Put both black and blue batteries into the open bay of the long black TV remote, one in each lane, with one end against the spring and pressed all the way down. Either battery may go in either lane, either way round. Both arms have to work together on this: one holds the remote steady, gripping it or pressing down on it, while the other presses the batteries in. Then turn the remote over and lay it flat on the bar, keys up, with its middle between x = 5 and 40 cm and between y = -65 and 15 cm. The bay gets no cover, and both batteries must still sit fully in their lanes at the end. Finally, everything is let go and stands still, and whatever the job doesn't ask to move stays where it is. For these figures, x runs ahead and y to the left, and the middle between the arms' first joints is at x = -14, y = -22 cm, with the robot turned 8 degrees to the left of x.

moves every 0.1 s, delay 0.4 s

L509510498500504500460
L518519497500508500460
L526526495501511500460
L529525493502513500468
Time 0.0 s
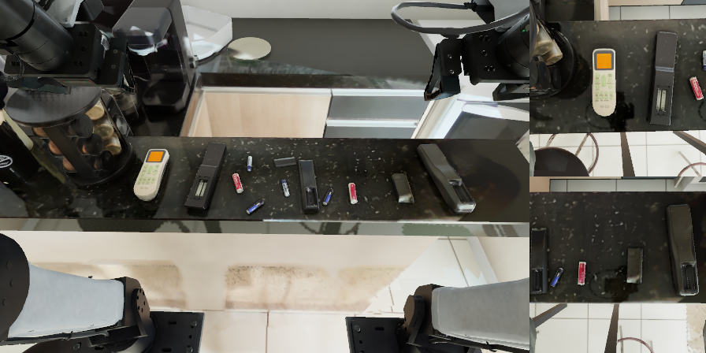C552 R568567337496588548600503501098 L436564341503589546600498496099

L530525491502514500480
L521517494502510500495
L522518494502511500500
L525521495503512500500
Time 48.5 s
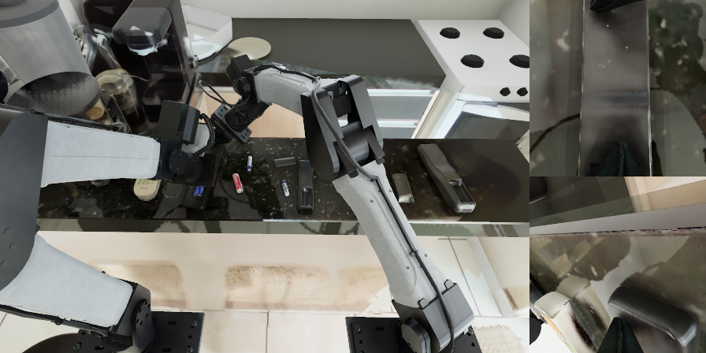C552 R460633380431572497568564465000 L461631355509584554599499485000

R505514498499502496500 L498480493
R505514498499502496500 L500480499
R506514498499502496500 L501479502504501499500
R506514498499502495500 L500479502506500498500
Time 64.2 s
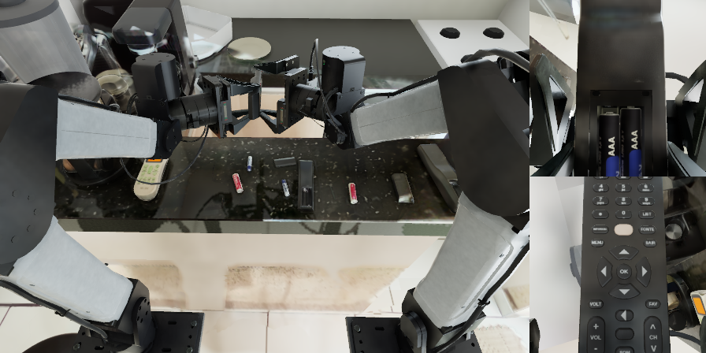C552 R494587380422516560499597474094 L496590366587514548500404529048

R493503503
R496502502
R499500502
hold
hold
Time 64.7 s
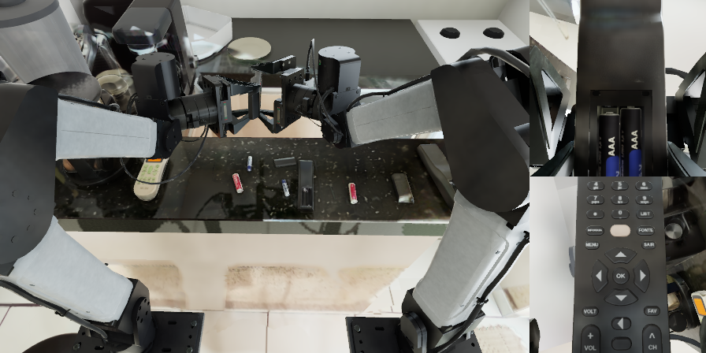C552 R492588381421516560499597474094 L496590366587514548500404529048

hold
hold
R500501499499500500460
R500501499499500500460
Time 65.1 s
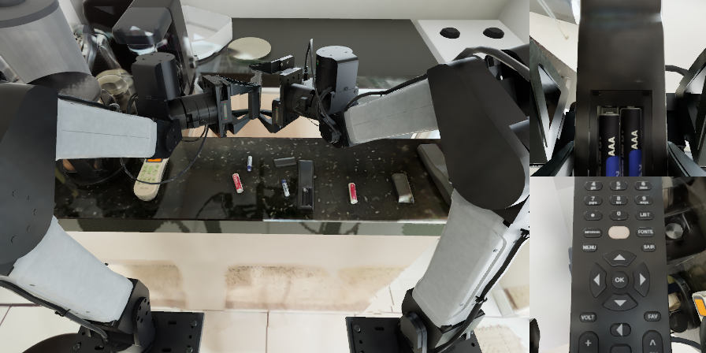C552 R491588382421516560499596474094 L496590366587514548500404529048

R500500500500500500460
R500500499500500500460
R500500499500500500460
R500500499500500500460
R500500499500500500460
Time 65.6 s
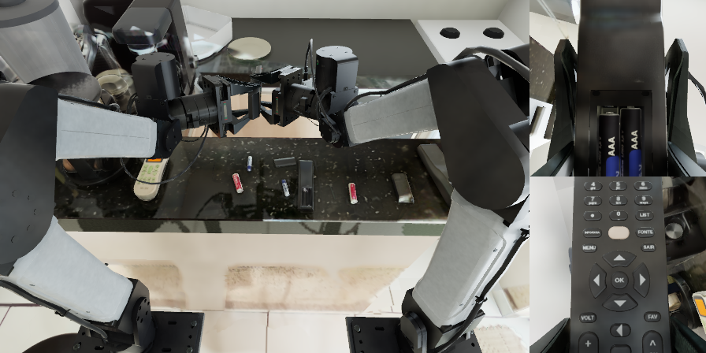C552 R491588382421516560499596473051 L496590366587514548500404529048

hold
hold
hold
hold
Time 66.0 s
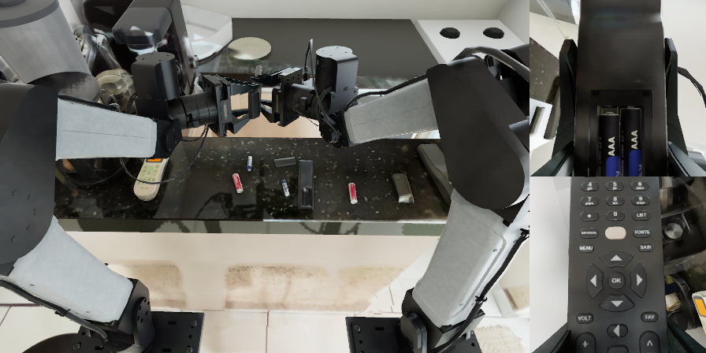C552 R491588382421516560499596473048 L496589366587514548500404528048

L500500500500500500529
L500500500500500500529
L500501500500500500523
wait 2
L500502499
L499502499
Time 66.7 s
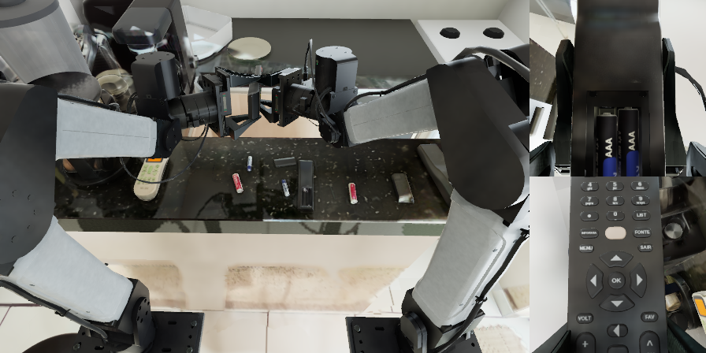C552 R491588382421516560499596473048 L496589366587514548500404528076

L500502499
L491501495
L482499490
L472497483
L462495478501500501500
L468494479
R497502499500499497490 L468495478503502506500
R495504497500499493490 L466497477503503510500
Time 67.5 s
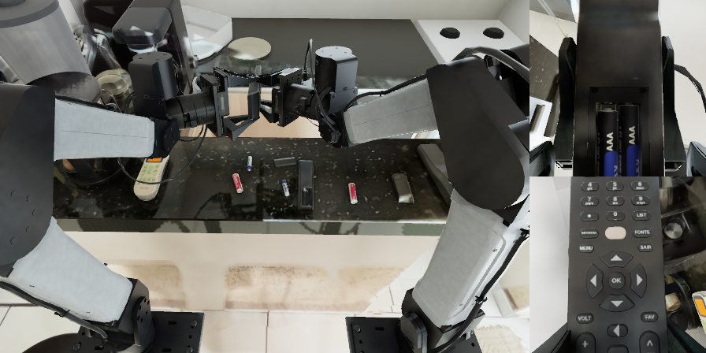C552 R491588381421516560499596473048 L494589365587514547500404529076

R493503497501499492490 L465490481509502511500
R488499497505498486490 L465477486517504516500
R485497496508497481490 L463477486518504521500
R488488500511497485490 L472479492521504518500
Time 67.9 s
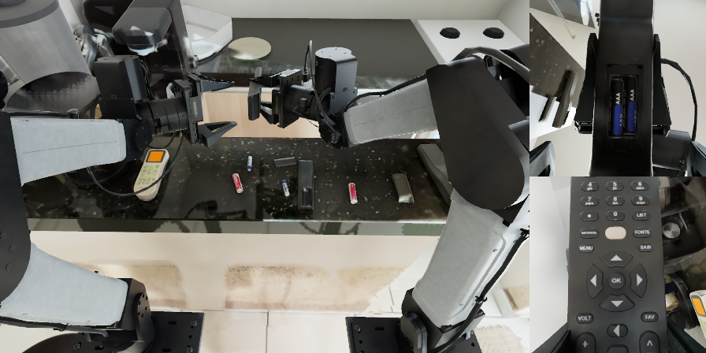C552 R491590381422519559501596471048 L482590359586520547502407536076

R487481502514497484490 L470480494524505520500
R486484502512498482490 L466485490518504522500
R488484502511498485490 L471487494516503519500
R487485502512497484490 L468488497518504522500
